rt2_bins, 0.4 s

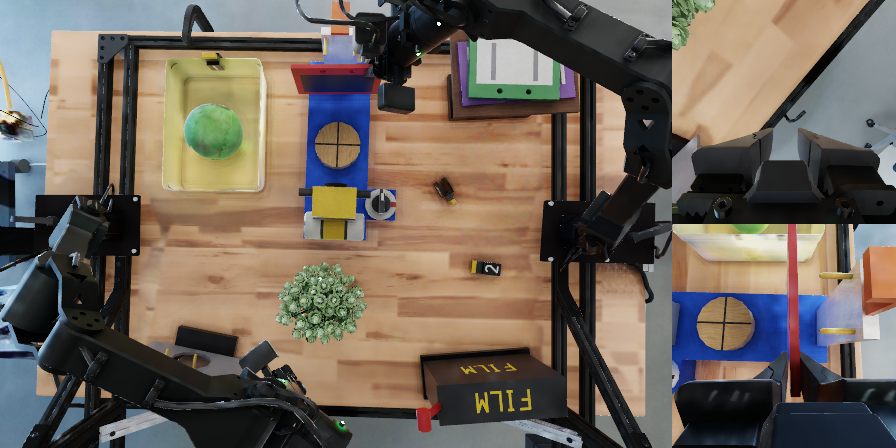R 257 -49 153, 1 44 -90, 100 1 1, 7. L -286 70 128, -39 -5 -92, -71 -62 33, 19. Camera -14 -5 737, 3 2 -100, 2 -100 -2

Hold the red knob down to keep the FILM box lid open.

0 115 136 132 130 114 152 255 126 116 134 128 139 158 198
